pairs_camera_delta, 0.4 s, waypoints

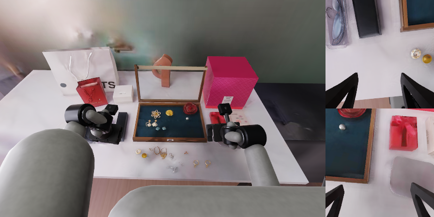R 238 96 694, -5 7 100, 100 -7 6, 89. L -204 122 656, 5 44 90, 99 10 -10, 56. Base. Camera 677, 0 -70 -72

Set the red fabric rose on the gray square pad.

R: position x=+0 y=+0 z=+0 rotation rx=+0.1 ry=+0.0 rz=+0.0 | L: position x=+0 y=+0 z=+0 grip=-1 | base forward=+19 left=+7 turn_left=-0.2
